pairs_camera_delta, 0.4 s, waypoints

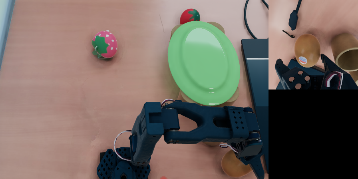R 213 129 613, 17 43 88, -49 -74 46, 74. Camera 650, 0 -45 -89

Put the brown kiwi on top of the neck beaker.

position x=+1 y=+11 z=+15 rotation rx=-0.1 ry=-0.7 rz=+1.2 grip=-40
